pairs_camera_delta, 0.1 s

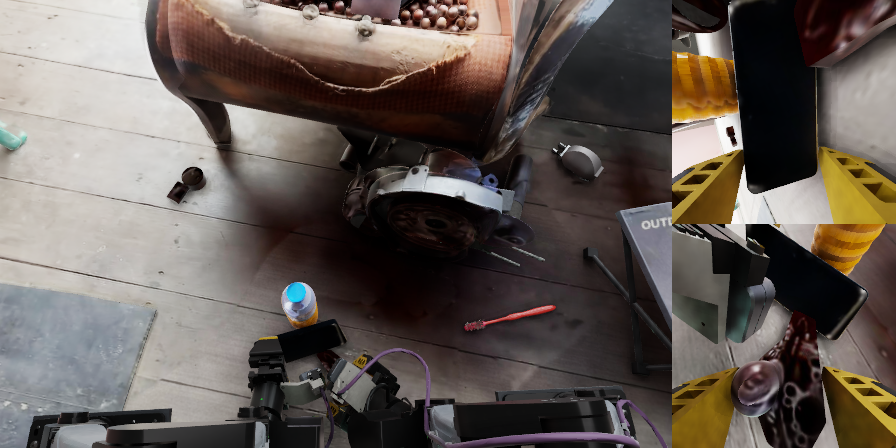R 19 304 762, -57 -6 82, 55 -77 32, 75. L -116 255 783, 3 -50 87, 11 86 49, 69. Camera 867, 2 -36 -93

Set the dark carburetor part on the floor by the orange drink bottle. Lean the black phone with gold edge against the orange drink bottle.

R: rotation rx=+0.0 ry=+0.0 rz=+0.1 grip=-4 | L: position x=+1 y=-1 z=-3 rotation rx=+0.0 ry=+0.4 rz=-0.2 grip=+15
